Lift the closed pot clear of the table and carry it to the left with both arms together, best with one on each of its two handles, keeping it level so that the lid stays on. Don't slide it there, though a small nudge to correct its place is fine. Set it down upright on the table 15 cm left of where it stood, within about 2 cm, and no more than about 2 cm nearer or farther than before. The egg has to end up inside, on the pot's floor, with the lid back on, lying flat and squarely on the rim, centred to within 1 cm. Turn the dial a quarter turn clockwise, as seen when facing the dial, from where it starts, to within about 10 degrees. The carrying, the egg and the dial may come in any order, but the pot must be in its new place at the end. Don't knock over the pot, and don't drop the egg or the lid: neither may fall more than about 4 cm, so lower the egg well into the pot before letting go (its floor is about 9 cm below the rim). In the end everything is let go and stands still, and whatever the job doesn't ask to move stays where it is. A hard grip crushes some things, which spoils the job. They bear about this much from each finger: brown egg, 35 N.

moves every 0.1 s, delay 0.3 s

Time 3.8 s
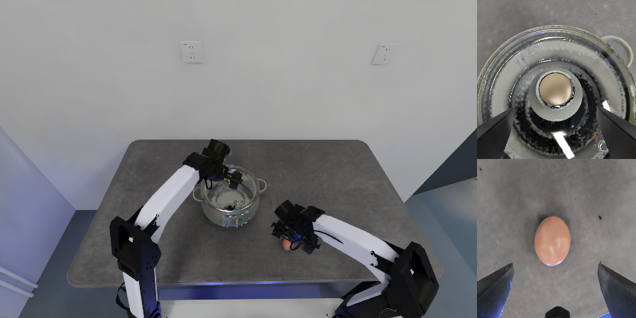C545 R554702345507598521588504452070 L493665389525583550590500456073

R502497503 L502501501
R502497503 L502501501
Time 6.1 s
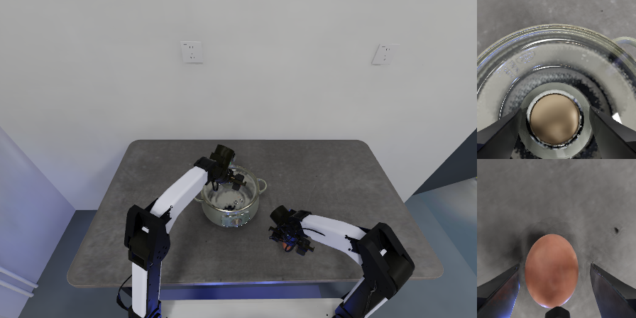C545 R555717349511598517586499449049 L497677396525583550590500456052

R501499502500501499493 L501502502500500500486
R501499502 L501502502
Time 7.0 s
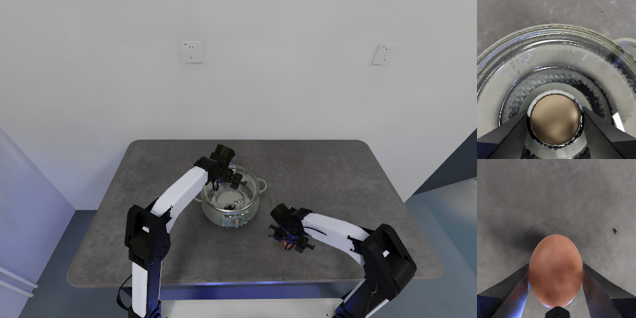C545 R555713349511598518587500450042 L497677396525583550590500456045

R502479501503490499490
R501482501503491499490
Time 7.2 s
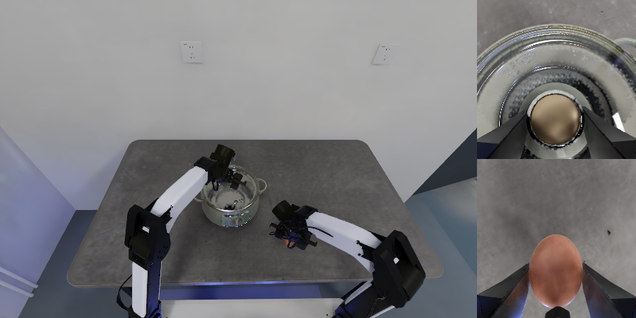C545 R555707349509597521590501456042 L497677396525583550590500456045

R501485502503492499490
R501487502502493499490
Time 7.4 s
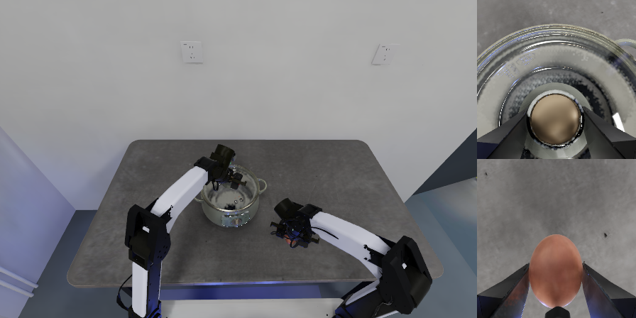C545 R555703349507597523592502462042 L497677397525583550590500456045

R501489502502495499490
R500490502502496500490
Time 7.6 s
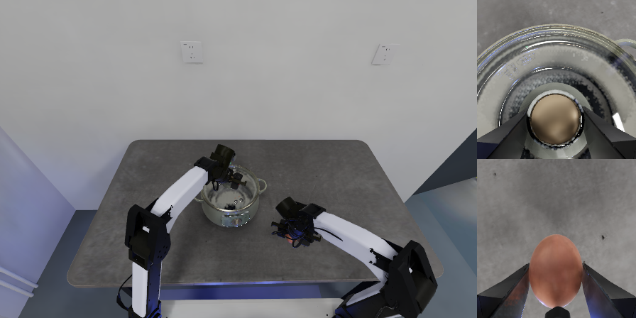C545 R555701349506597525594502467042 L497677397525583550590500456045

R500490502502496500490
R500488503503495500490
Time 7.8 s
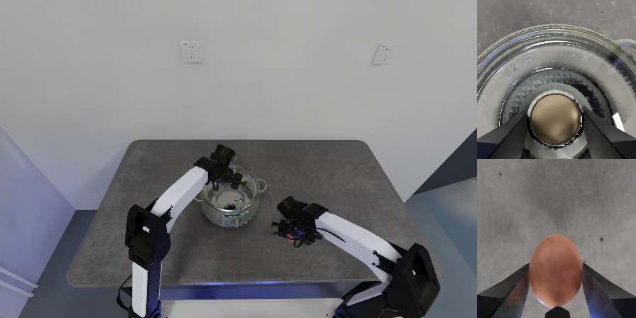C545 R555699349506596526596502471042 L497677397525583550590500456045

R500490503502496500490
R500493502
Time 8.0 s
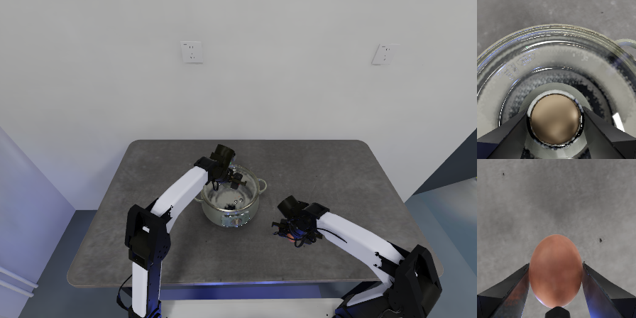C545 R555698349505596527596502473042 L497677397525583550590500456045

R500496502
R500496502
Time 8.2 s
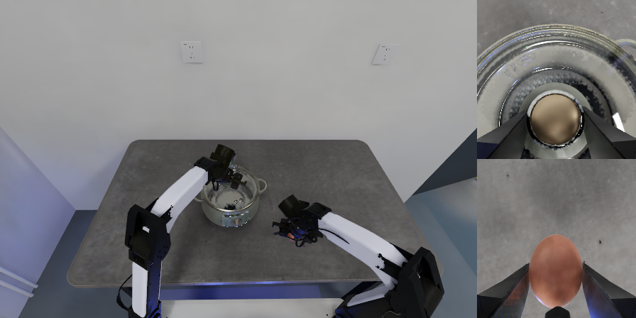C545 R555696349504596528597503476042 L497677397525583550590500456045

R499496502
R499497502
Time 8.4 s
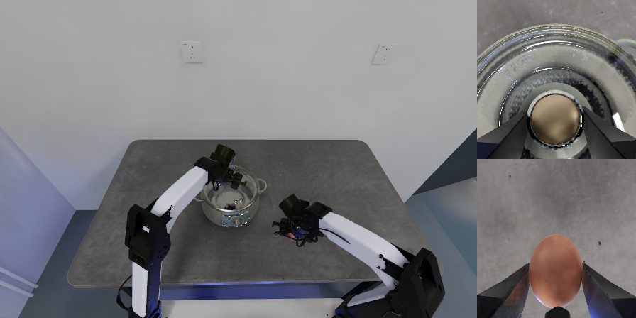C545 R555696349504596528597503477042 L497677397525583550590500456045

R500497502
R500497502
R499497502
R499497502
R499497502
R499497502
R499497502
R500497502
R500498501
hold
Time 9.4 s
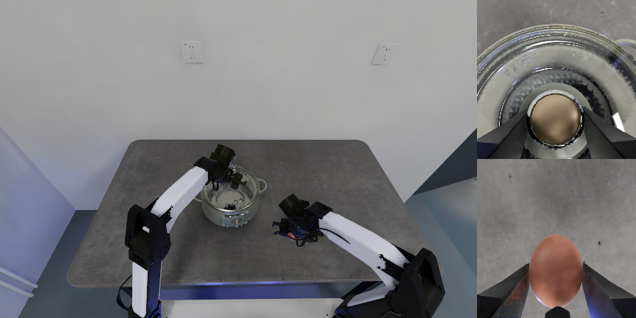C545 R555695349504596528597503477042 L497677397525583550590500456045

hold
hold
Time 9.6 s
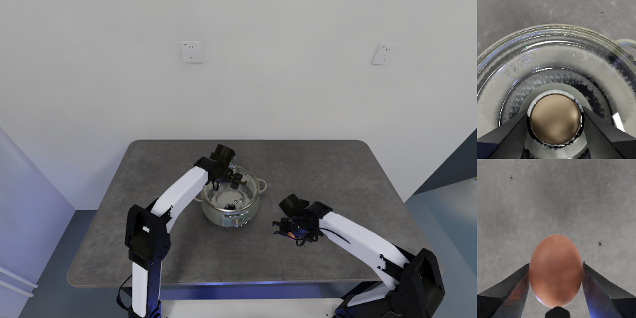C545 R555695350504596528597503477042 L497677397525583550590500456045

R495494505501497500490 L501492502502500499490
R490490509502494500490 L502484503503500498490
R478481518504488500490 L502470504504500497490
R471475524505483500490 L502455505506500497490
R469475525505482500490 L489451505507497496490
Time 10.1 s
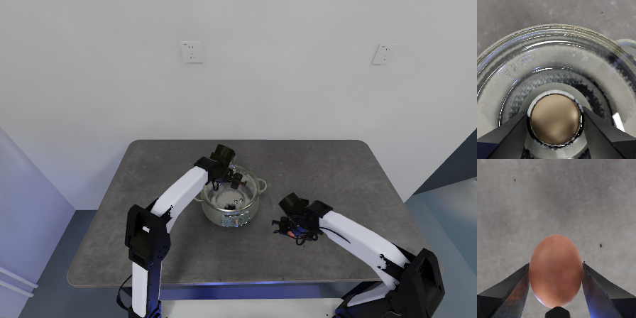C545 R554693351503595530598504479042 L497677397525583550590500456045

R472480521504483500490 L476451506508494496490
R475485518503485499490 L468458504506493497490
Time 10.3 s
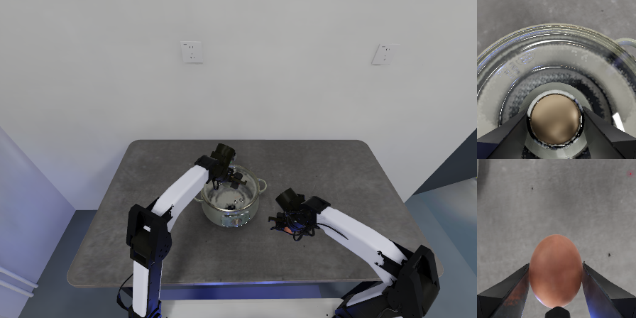C545 R551691353501595531599504484042 L497677397524584549590500456045

R475488518503486499490 L464464504506492497490
R474490519503486500490 L464469504507491496490
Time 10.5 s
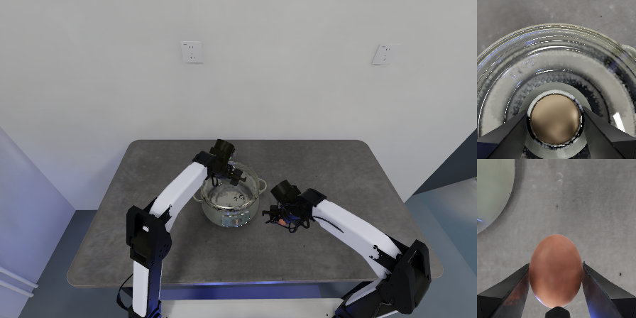C545 R543684360496593536600505498042 L495671397524583550590500457045

R473491519503485500490 L463473503507491497490
R481494513502490500490 L476476504507494497490
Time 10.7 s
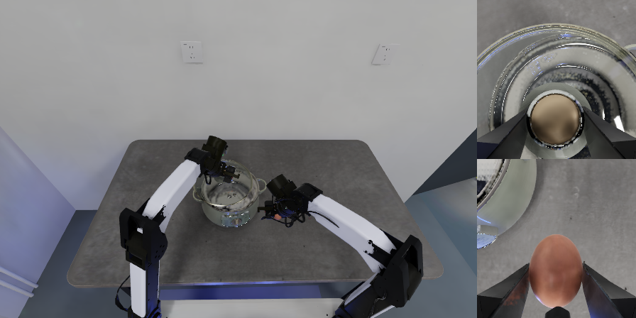C545 R539681363493592538600505507042 L488669397520584551592501462045

R479496514502490500490 L476475505508494497490
R475497517503488500490 L471475504508493496490
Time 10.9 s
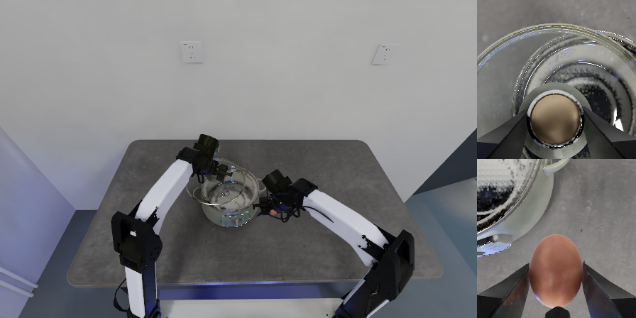C545 R534679367490592539599505515042 L481667396517584552594501467045

R470497521504486501490 L462474505508491497490
R478498514503490501490 L473473506508494498490
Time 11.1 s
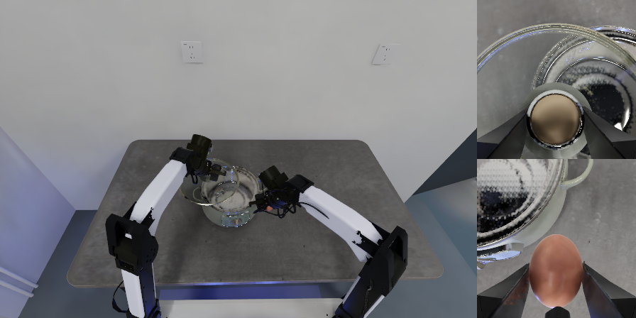C545 R530677369487591540598504522042 L475667396514584552596501471045

R476499516503489501490 L475474506508495498490
R471501520503487501490 L472475504508494497490
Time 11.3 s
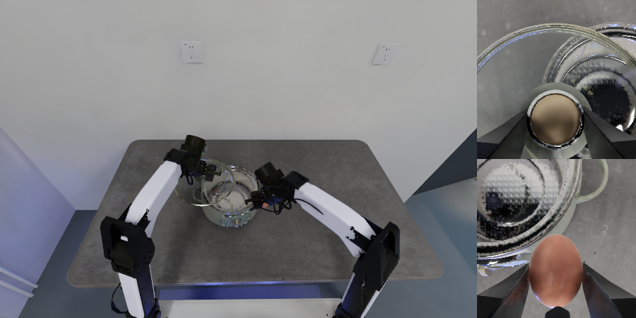C545 R526677373484590540596504529042 L470667395513584552597500476045

R467502523503485501490 L465475503508493498490
R467504523503485501490 L470475504509495499490
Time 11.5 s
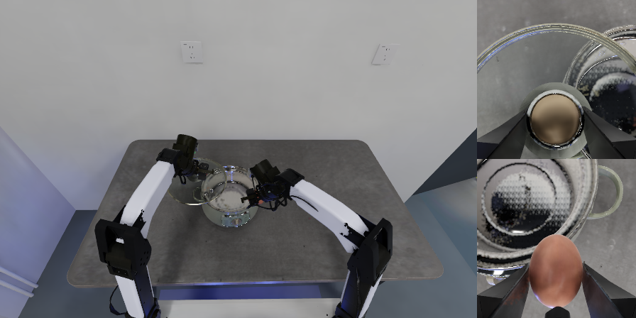C545 R522676375481589541594503535042 L463667396509584554598501481045

R466504523504485501490 L480475504509498499490
R465506523504485500490 L486476504508499499490
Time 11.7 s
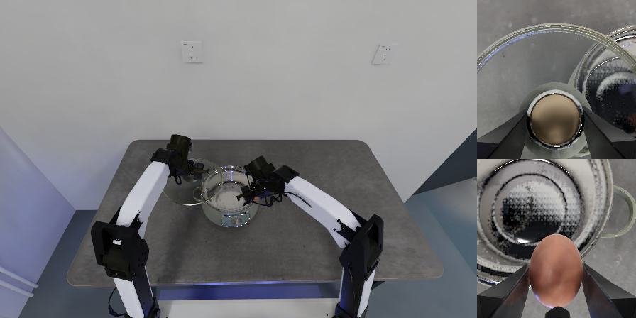C545 R517676379478588541591503542042 L458667395509584553599500485045

R469515521502487499490 L488475504508500498490
R474525519499490499490 L488476503508501499490
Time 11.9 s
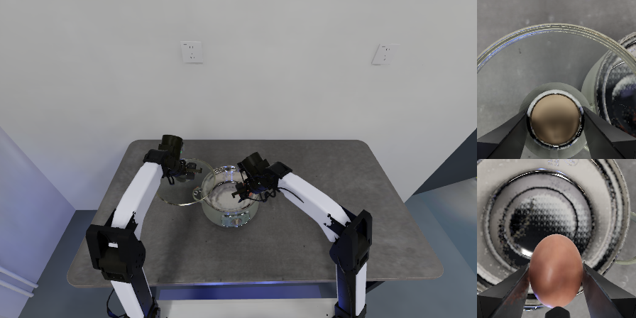C545 R513676383475588541588502548042 L453666395506584554599501489045

R477532517497492498490 L487476502508501499490
R486522510498495499490 L493477503508501499490
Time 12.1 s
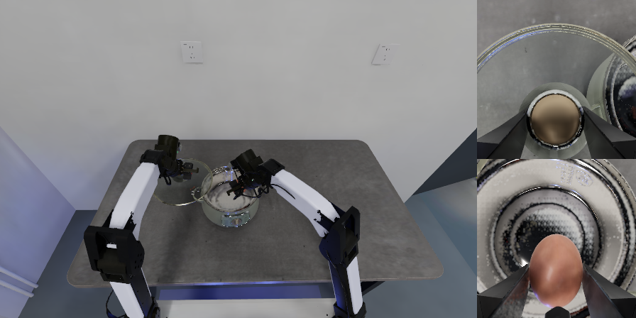C545 R507677387472586542583500555042 L450666395505584554599501490045

R491525507497498498490 L493477503508501499490
R491530509496499498490 L491477502508502499490
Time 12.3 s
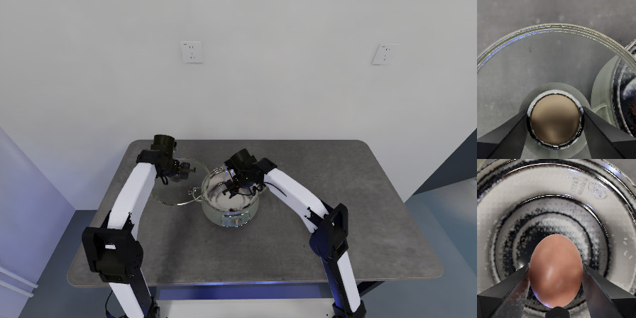C545 R501682392470587540579499562042 L447666395505584554600501491045

R491539510494499497490 L487476503508501499490
R493541508493499496490 L484476503508501500490
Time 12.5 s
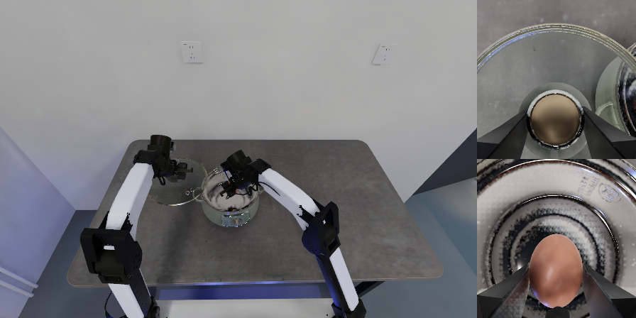C545 R499686394470588538577499563042 L445666394505584554600501491045

R493538508494500496490 L483476502508502500490
R495532503495500498490 L483474503508502500490
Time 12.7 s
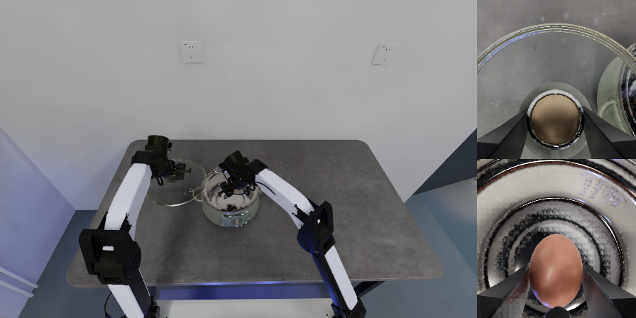C545 R497691395472589536577499564042 L443666394505584554600500491045

R497527499497500499490 L484473505508502500490
R498515500 L496471509508502499490
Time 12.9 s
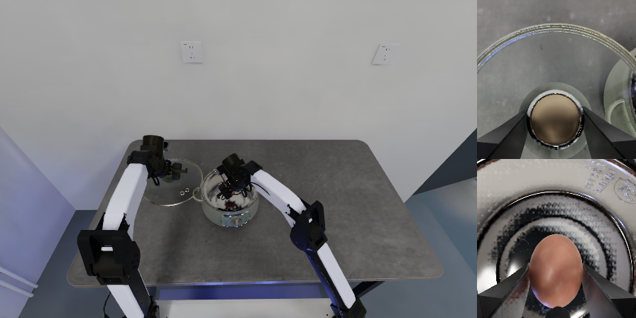C545 R496698397474591533577499564042 L439666394505584554600501491045

R497508501 L506469514508502499490
R497502501500500502517 L517473511508502499490
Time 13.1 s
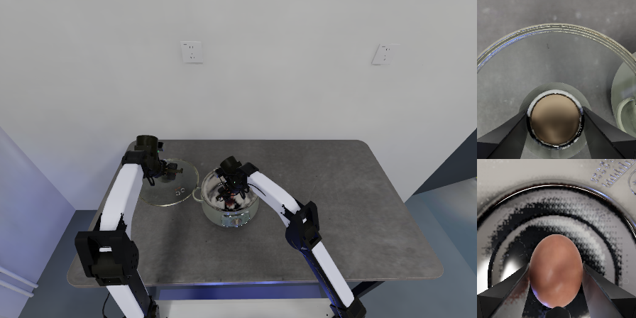C545 R495703397477592530577499564042 L436665393504584554600501491045

R497501501499500501517 L521477505507501498490
R499494499500500502512 L522479503507500499490
